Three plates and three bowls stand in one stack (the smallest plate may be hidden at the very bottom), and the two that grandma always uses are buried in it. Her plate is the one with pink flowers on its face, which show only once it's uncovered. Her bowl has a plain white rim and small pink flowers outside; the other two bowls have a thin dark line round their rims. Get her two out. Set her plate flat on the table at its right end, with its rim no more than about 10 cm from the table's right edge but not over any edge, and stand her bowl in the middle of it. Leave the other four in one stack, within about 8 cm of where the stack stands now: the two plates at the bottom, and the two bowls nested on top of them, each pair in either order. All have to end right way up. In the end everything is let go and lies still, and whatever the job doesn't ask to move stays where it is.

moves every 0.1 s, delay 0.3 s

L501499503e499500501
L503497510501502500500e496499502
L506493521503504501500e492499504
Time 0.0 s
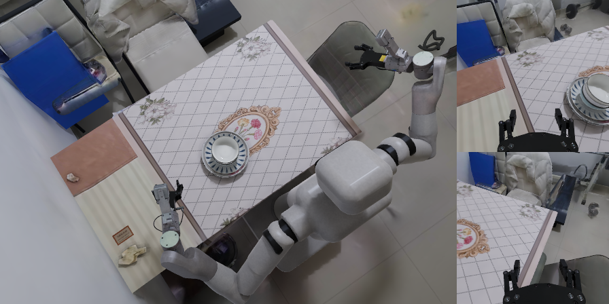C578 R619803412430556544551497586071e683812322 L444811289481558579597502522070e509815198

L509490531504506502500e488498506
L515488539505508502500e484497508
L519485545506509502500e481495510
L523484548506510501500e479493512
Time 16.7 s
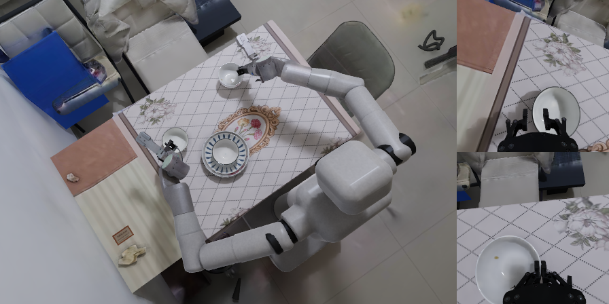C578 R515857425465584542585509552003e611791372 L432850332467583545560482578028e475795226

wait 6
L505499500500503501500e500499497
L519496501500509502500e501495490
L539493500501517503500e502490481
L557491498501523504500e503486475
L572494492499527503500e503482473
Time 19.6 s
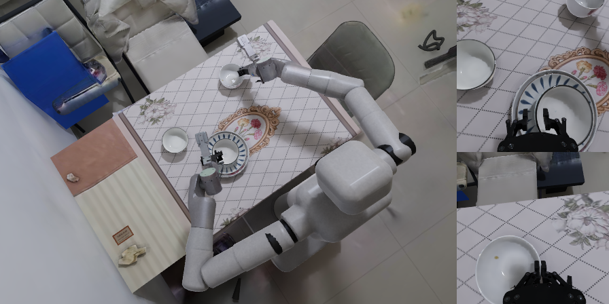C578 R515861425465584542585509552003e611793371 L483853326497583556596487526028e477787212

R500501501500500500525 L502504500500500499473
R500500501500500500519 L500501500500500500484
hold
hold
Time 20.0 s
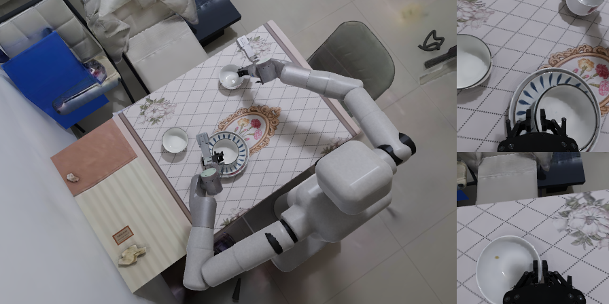C578 R515863425465584541585510552024e611793371 L483856326497583555596486526004e477789212

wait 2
R501494501 L501493501
R501488501 L501487501
R500476501 L499471502
R500468502 L497461501
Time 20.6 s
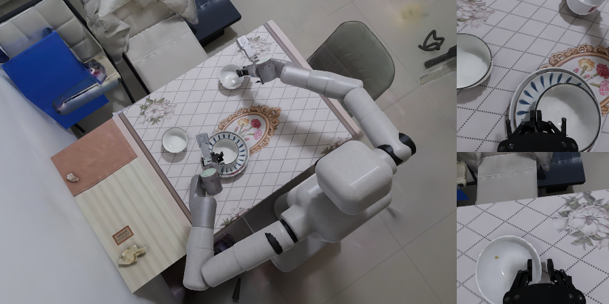C578 R515862425466584541585509552027e611792371 L484856326497584555595486526004e477788212

R499471502 L496465503
R499479502 L497475502
R499490500 L499488501
R499496500 L498494501
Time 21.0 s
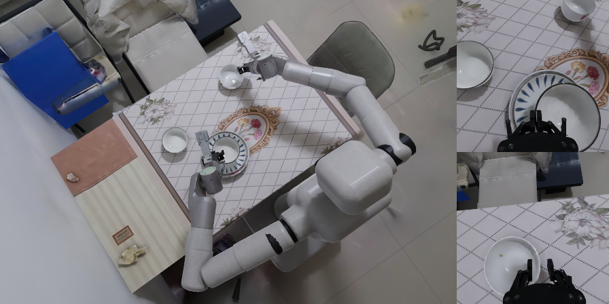C578 R516853426466584541585509552027e612790372 L484844326498583555595486526004e476785212

L499498501
L499498501
hold
hold
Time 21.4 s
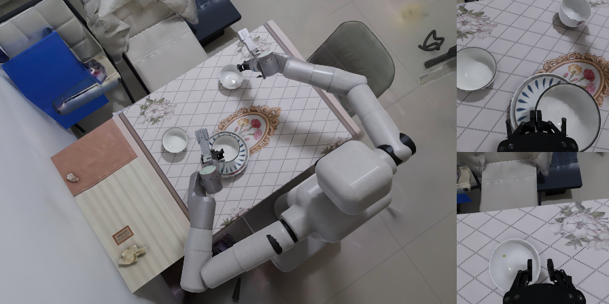C578 R515850426465584541585509552027e613789373 L484841326497583555596486526004e476784212

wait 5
L491500502500498501498e500501502
L468499509501490502498e498506507
L441499514501481503498e496511514
L424498516501475503498e495514522
L418498513500472502498e494514528
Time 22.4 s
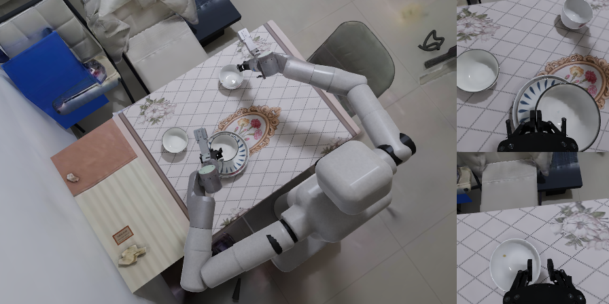C578 R515850426465584541585509552027e613789373 L478841328493583555594487531004e475785214

L423498508498473501498e493512531
L435498504497476501498e493508531
L452498502497481501498e495504527
L472498501498488500498e497502517
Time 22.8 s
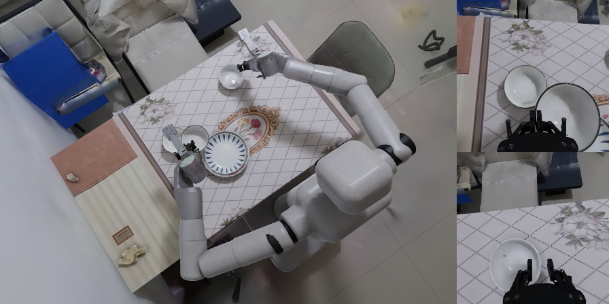C578 R515850426465584541585509552027e613789373 L446841332470583546576491565004e474790223

L489499501499495500498e499500507
L498500500
hold
hold
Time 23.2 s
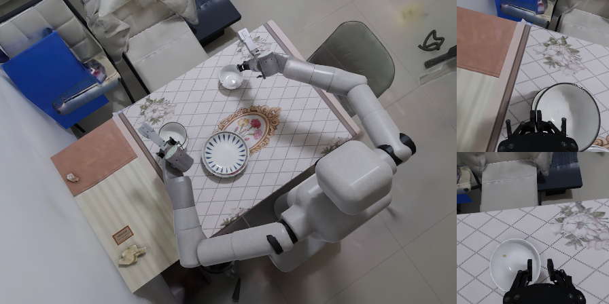C578 R515850426465584541585509552027e613789373 L433840332461584537562494578004e472791231

hold
R498500496e501501500
R494502484499499503500e505503500
R488505467498497506500e509506500
R487511449497495507500e513509499
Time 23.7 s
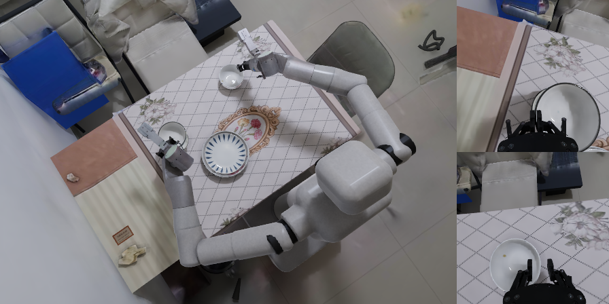C578 R515850425465584542585509552027e614790373 L433840332461584537562494578004e472791231

R488514433495494507500e515511499
R493516419492494507500e517512498
R500516410490494507500e519512498
R509515405488495506500e520512497
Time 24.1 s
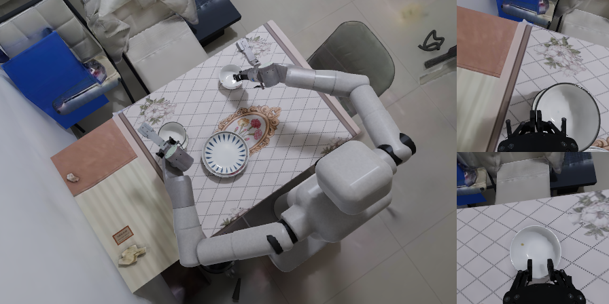C578 R509852407454581536581521555027e618792373 L433840332461584537562494578004e472791231

R518514405486495504500e519511497
R523511411486496503500e518509497
R524507425488497501500e515508497
R522504442490497500500e511506497
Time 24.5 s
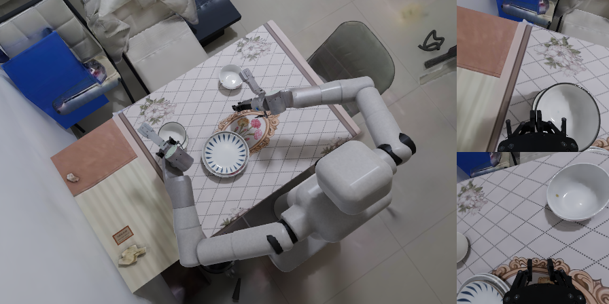C578 R511856369444581519574539554027e625796372 L433840332461584537562494578004e472791231

R514503465494498500500e508503498
R507503486e503501499
R503502496
R501501499
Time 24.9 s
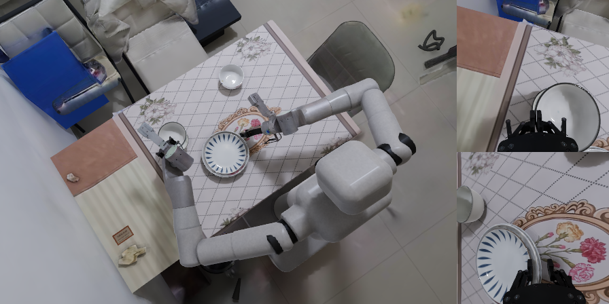C578 R518858346443582506572547551027e630799371 L433840332461584537562494578004e472791231

R501502499
hold
hold
hold
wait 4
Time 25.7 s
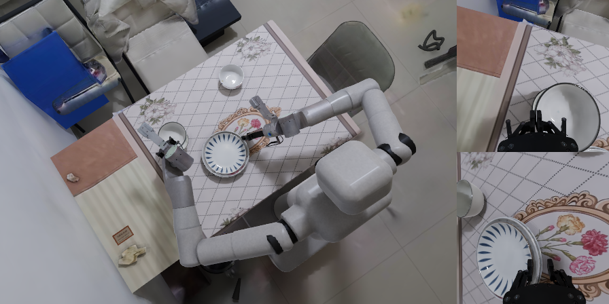C578 R519858345443582506572547551027e630799371 L433840332461584537562494578004e472791231

R499501499500500501507 L500504500
R498503497499500501507 L500508500
R498505496499500501500 L501513500
R497506495499500502500 L501516500
R497506495498500502500 L502518500
R497507495 L502518500
